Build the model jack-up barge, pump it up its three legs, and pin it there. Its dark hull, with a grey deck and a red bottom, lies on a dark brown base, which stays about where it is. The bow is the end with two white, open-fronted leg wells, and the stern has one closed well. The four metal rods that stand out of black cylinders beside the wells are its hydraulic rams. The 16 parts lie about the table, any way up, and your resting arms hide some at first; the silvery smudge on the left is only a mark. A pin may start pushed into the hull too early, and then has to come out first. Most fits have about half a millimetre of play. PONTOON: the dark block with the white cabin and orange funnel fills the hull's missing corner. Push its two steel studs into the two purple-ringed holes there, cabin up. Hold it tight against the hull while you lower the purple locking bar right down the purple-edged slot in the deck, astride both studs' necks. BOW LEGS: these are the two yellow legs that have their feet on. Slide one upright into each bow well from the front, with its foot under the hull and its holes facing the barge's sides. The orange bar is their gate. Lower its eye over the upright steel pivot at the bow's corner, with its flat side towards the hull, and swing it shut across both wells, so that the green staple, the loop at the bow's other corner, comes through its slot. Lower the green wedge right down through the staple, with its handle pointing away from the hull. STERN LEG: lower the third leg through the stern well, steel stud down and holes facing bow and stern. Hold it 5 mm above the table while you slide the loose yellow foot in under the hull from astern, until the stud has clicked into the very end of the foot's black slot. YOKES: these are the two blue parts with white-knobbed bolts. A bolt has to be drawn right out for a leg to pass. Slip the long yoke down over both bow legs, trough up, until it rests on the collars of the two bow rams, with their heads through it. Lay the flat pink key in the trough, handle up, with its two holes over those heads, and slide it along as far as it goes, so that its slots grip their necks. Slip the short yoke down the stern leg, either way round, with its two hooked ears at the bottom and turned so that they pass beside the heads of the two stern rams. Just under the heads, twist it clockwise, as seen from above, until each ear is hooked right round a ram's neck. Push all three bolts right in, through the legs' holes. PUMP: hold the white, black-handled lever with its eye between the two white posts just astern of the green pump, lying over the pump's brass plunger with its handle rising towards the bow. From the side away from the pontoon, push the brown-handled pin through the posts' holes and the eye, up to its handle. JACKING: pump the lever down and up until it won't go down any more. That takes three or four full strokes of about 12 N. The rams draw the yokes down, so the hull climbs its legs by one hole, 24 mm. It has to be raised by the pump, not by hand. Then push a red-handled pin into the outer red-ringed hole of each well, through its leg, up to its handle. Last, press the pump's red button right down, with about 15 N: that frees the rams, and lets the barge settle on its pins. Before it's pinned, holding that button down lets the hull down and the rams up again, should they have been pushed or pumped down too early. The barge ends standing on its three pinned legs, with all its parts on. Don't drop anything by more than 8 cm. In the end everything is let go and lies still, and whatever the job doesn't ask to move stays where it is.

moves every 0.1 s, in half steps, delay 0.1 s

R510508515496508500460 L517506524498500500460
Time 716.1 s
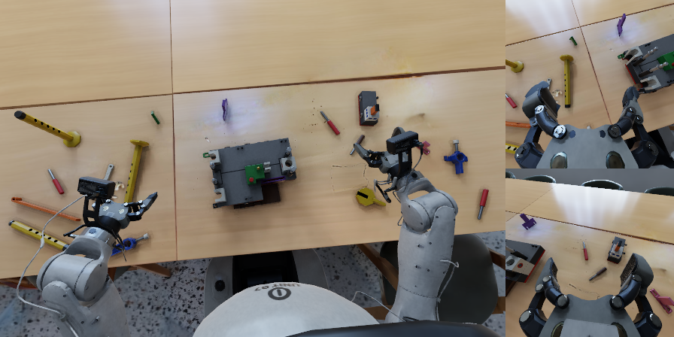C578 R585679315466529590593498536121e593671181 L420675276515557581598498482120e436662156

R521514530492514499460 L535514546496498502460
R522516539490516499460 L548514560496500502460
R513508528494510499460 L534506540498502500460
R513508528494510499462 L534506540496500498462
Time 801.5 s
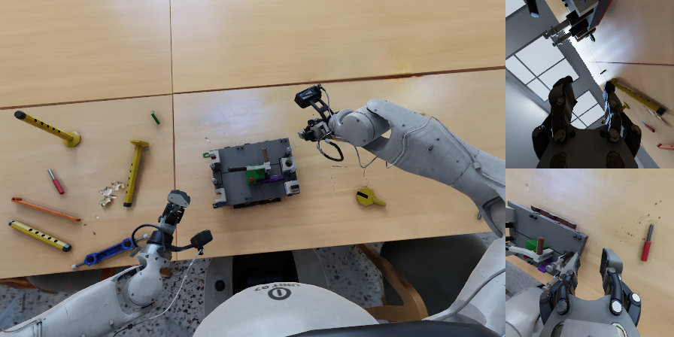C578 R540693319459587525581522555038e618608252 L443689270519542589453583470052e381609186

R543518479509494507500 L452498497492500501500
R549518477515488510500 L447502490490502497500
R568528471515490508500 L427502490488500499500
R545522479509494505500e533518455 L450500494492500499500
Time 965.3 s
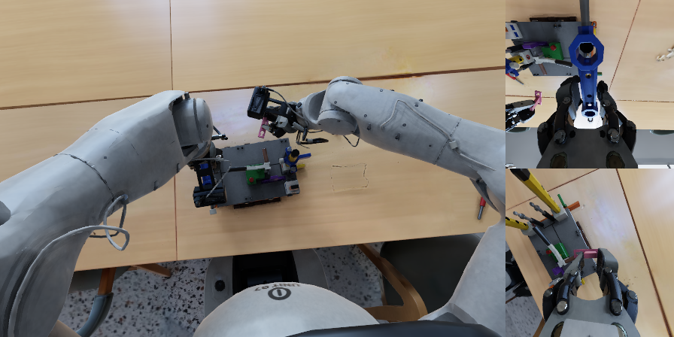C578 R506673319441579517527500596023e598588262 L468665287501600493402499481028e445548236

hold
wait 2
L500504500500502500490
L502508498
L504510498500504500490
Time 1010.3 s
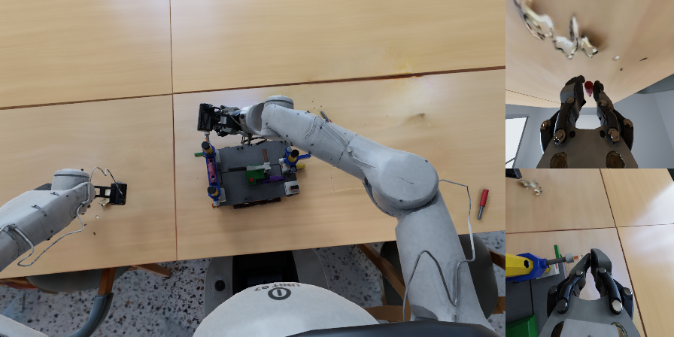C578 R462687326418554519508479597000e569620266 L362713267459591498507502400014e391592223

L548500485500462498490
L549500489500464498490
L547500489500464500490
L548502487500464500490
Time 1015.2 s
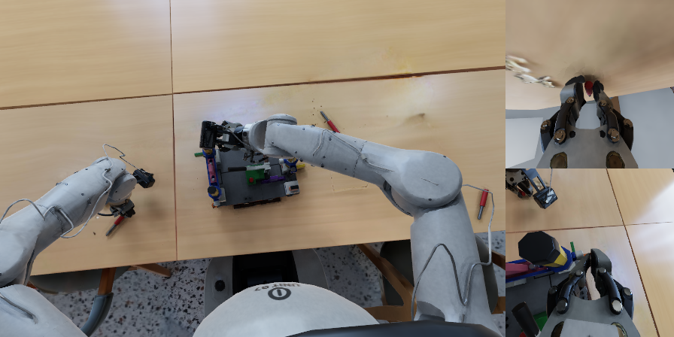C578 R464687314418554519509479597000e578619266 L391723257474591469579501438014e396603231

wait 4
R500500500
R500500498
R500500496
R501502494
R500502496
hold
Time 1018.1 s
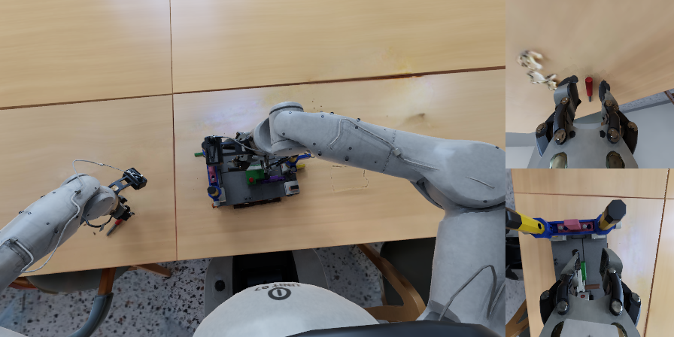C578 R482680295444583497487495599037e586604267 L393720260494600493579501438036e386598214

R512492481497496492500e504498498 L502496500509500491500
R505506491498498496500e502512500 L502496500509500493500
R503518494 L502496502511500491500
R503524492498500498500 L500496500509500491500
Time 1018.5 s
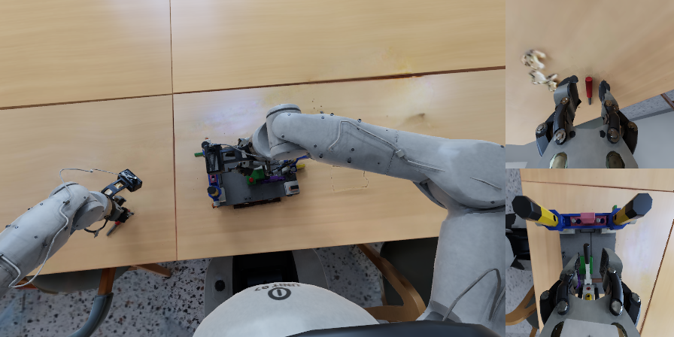C578 R484681290450586494484498599037e586602267 L394720260500600501579501438036e383598208

R503520494 L500496500507500493500
R502514496498500498500 L502498500507500495500
R502512498 L502498500507502495500
R500512500 L502498500505502494500
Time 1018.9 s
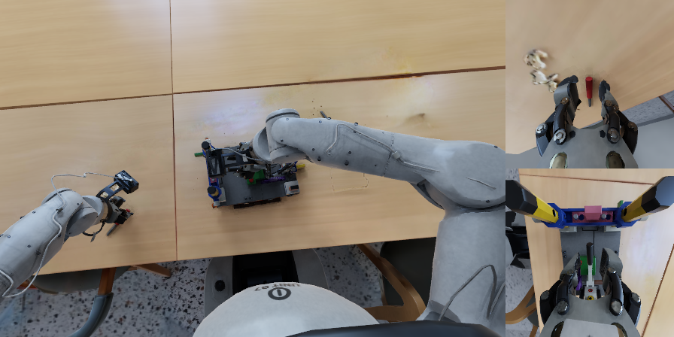C578 R485684289451587492483499599037e586604267 L394719260505600507579500438036e382598203

R500512500 L502498500504500496500
R500506500 L502494502515500488500
L502492502525500479500
L498494498515498488500
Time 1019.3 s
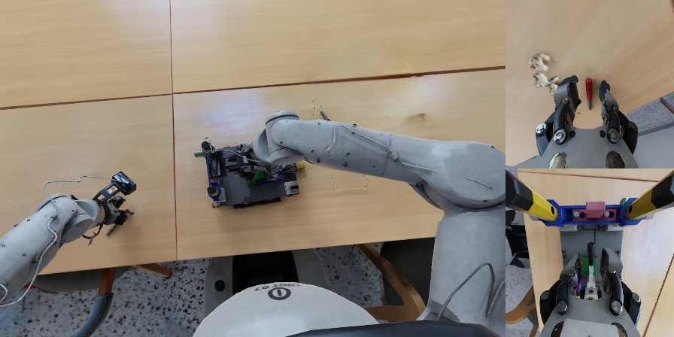C578 R485686288452587492483499599037e586605267 L394718261512598515578500437036e381598199

L498500496
hold
hold
hold
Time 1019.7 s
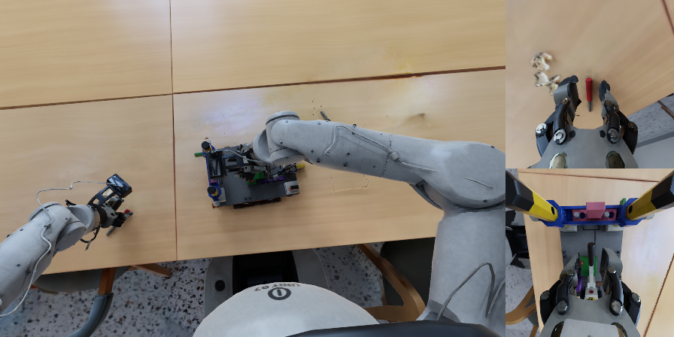C578 R485686288451587492483499599037e586605267 L394718260515597520579500438036e381599195

R500512502500500498500 L500508500
R500522504 L502516500500502498500
R498518500 L502514500
R498516500 L500512498
R498516500498498500500 L500510498
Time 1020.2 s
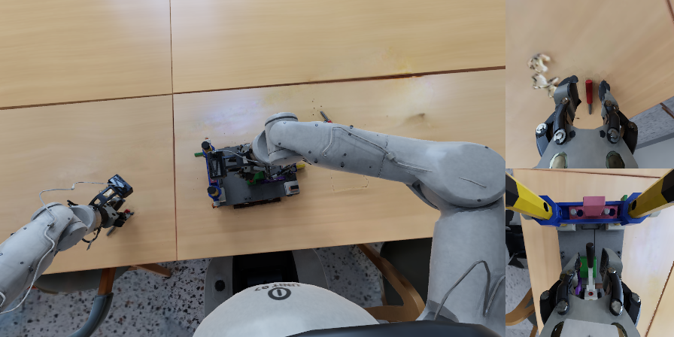C578 R485689289452587492483499599037e585606267 L394720261516597520578500438036e381599196

R500518500 L500510500
R500514500 L502510500
R500508500500500498462 L502510500500500498500
R500502500500500498462 L502512500
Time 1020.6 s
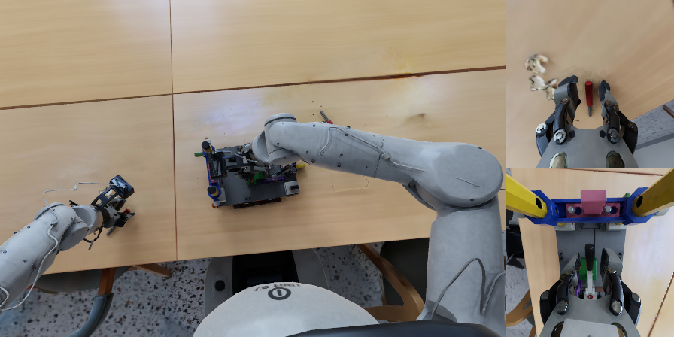C578 R485692289452587491483500598031e584608267 L394722260516597520578500437036e381599198

R500500500500500500475 L500514500
R500500500500500500486 L502510500
R500500500500500500487 L500506500500500500465
R500500500500500500487 L502502500500500498465
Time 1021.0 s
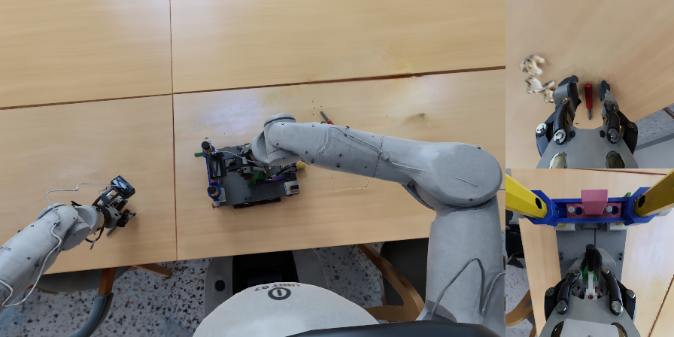C578 R485692289452587491483500598014e584608267 L394724260517597520578499437029e381600200

L502500500498500500478
L502500500498500500488
L502500502500500500488
L502500502500500500488
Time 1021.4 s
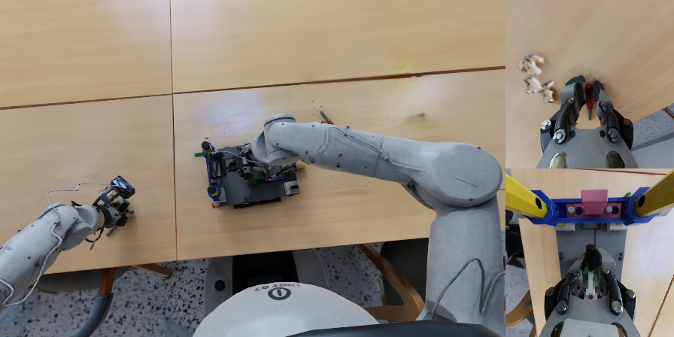C578 R485692289452587491483500598014e584608267 L394724260517597520578499438014e381600200

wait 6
R502510498
R504518498500500498490
R502526496
R502534496498500496490
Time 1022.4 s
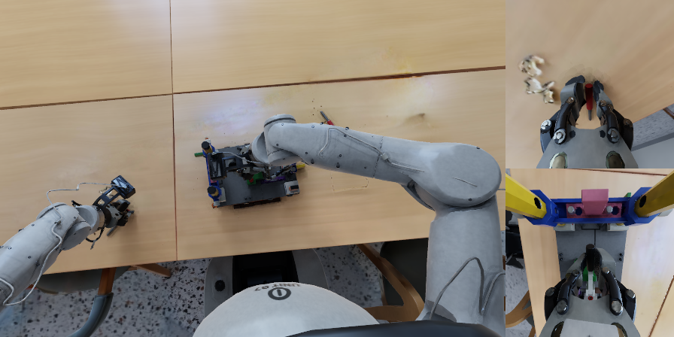C578 R485693289452587491482500598014e584608267 L394724260517597519578499438014e381600200

R504536496
R507536495
R509532495
R509532495
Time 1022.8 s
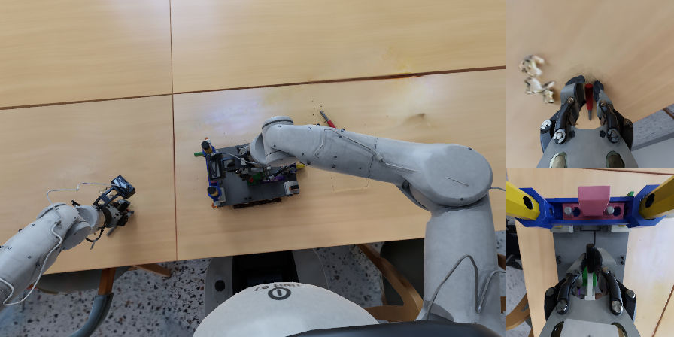C578 R484695289452587491482500598014e582610267 L394724260517597519578499438014e381600200

R511536493
R511536493
R515536494499500494490
R519534492499500492490
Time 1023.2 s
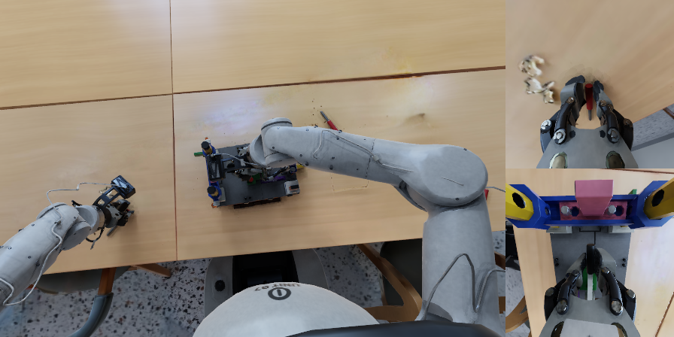C578 R483697289451587491483500598015e582611267 L394724260517597519578499438014e381600200

R519532492499500492490
R519528492499500492490
R519528492499500492490
R519528492499498492490
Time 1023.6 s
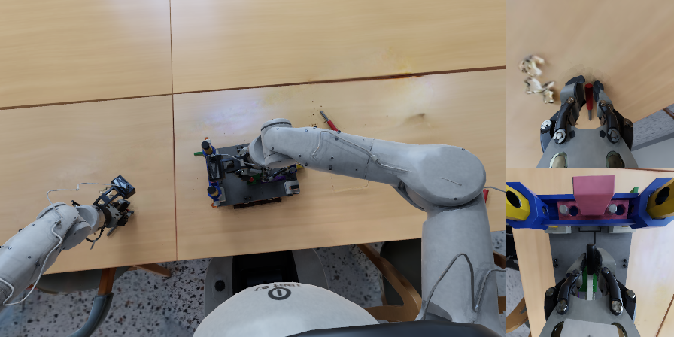C578 R483698289452587492483500599014e581611267 L394724260517597519578499438014e381600200

R519528492497498494490
R519526492497500494490
R517526492499500494490
R517526492499500492490
R519526492499500492490
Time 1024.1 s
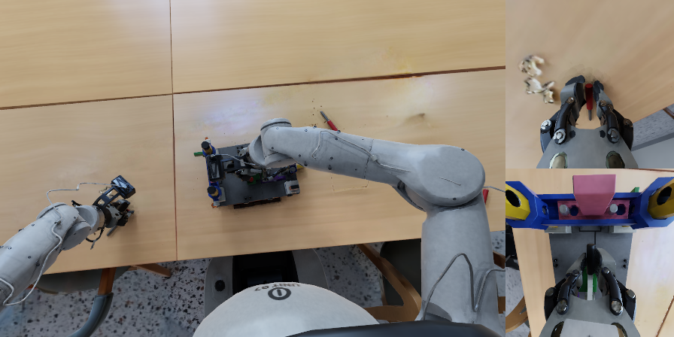C578 R483698289452587491482500598014e581611267 L394724260517597519578499438014e381600200

R519526492499500494490
R517526492499500494490
R517526492499500494490
R515512494
R513498495498500496490
R510486497
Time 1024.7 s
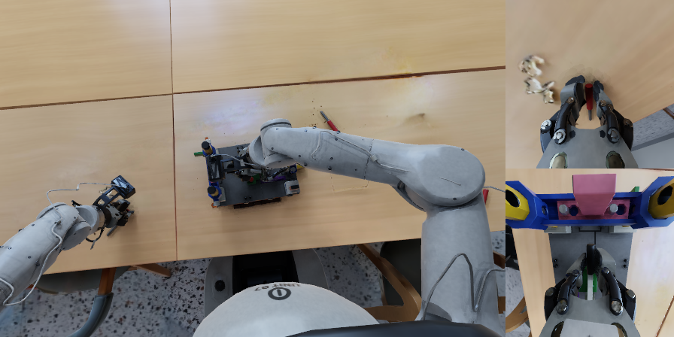C578 R484698289452587491483500599014e581611267 L394724260517597519578499438014e381600200

R504476500500498500490
R502466504
R501460506
R503458508
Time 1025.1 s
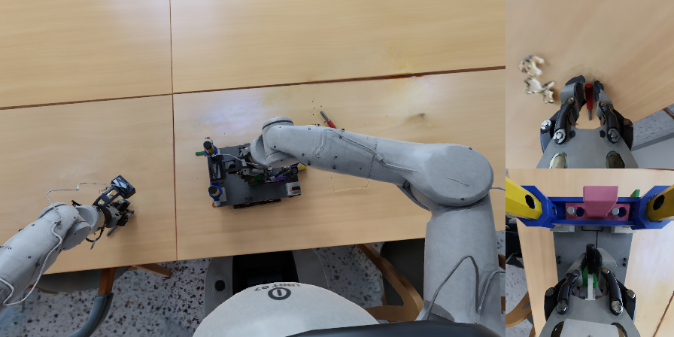C578 R485695288453588490482501598015e583609267 L394724260517597519578499438014e381600200

R505458507
R501470506e514496498
R499484506e508502499
R496502502
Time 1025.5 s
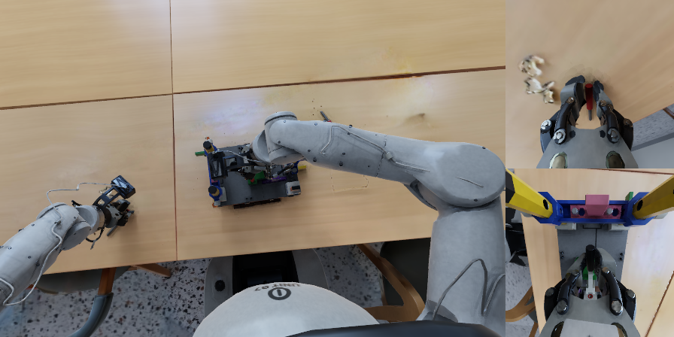C578 R486690289453588490482501598015e585607267 L394724260517597519578499438014e381600200

R496514500
R496522500500502498490
R496528498
R498532496
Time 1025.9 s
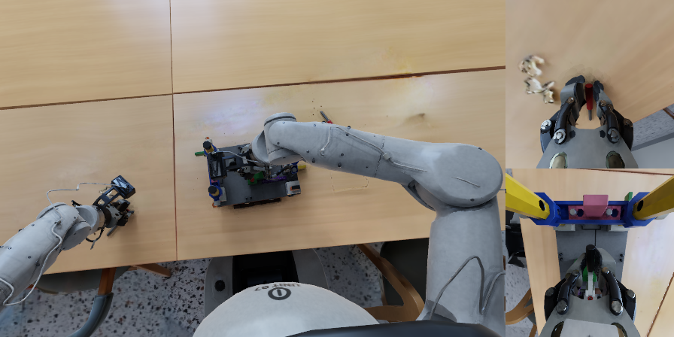C578 R485691289453588491482501598014e584608267 L394724260517597519578499438014e381600200

R501536494
R505532494
R507530495
R509532493
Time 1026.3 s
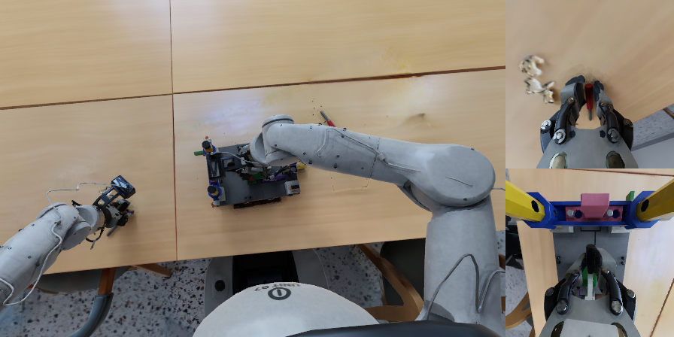C578 R484694289452587492483500599015e583610267 L394724260517597519578499438014e381600200

R509534493
R513534493499498494490
R515536492499498492490
R517532492499500492490
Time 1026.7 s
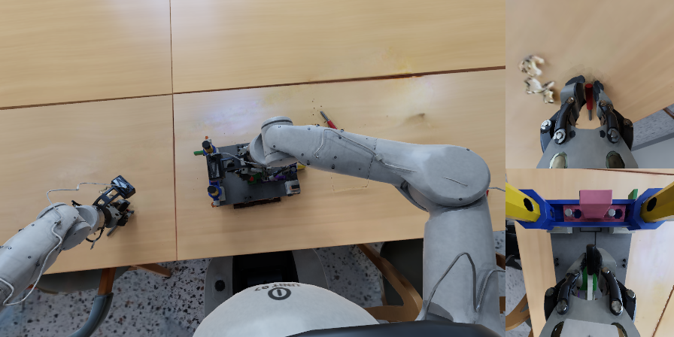C578 R484696289452587491482500598015e582611267 L394724260517597519578499438014e381600200

R517528492499500494490
R517524492499500494490
R515524492497500494490
R515524492497500494490
R517524492499500494490
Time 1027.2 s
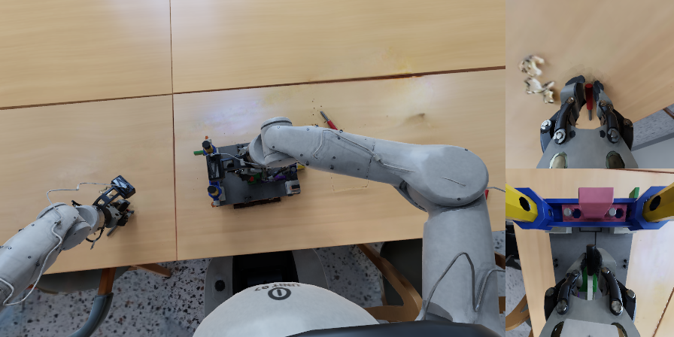C578 R483696289452587492483500599014e582611267 L394724260517597519578499438014e381600200

R517524492499498494490
R515524492499498494490
R515524492499500494490
R515524494499500494490
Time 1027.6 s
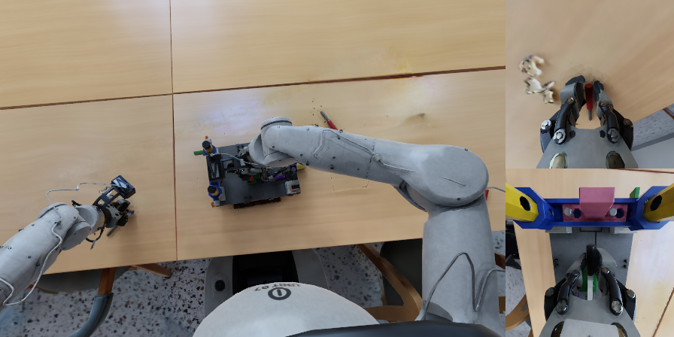C578 R484696289452587491482500598015e582611267 L394724260517597519578499438014e381600200

R515524492499500494490
R513506493
R508490497498500498490
R508474499
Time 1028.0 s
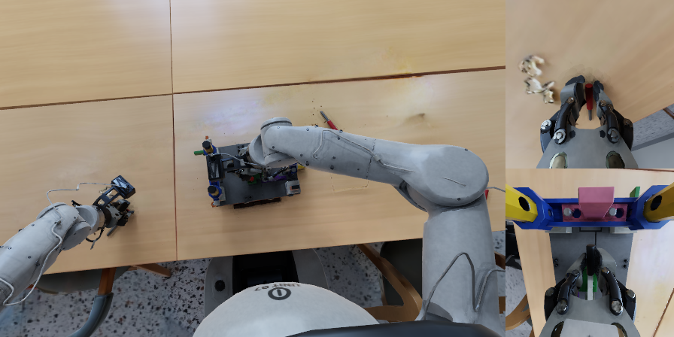C578 R484696289453588492483500599015e582611267 L394724260517597519578499438014e381600200

R504464500500498500490
R506454505
R505450507
R503464506e516494498
